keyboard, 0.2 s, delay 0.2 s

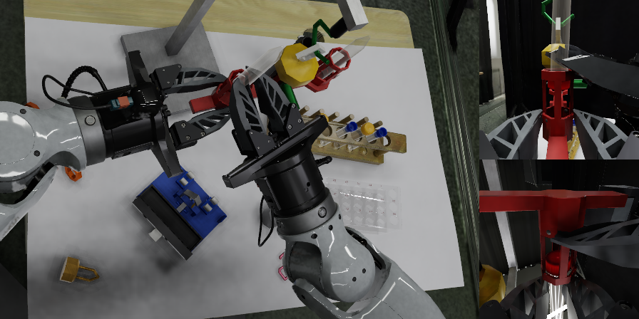R 234 562 253, -56 -31 77, -81 1 -58, 15. L 224 624 256, 93 0 37, 37 0 -93, 29. Camera 924, 35 90 26, 93 -37 0

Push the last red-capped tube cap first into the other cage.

R> w1 z15 L> x29
